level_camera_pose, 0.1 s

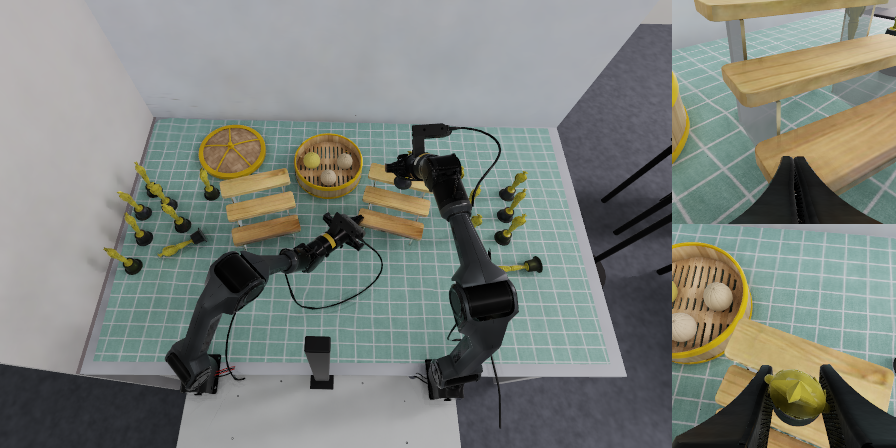R 199 755 566, -7 73 68, 99 -1 10, 27. L 87 953 503, 68 28 68, 71 0 -71, 0. Camera 1022, 2 89 46, 100 -2 0
R550689392493573568599499510027 L522738376568528568571500429000

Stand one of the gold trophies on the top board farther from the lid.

R542687395489573567599500516020 L520745374566536566571500429000
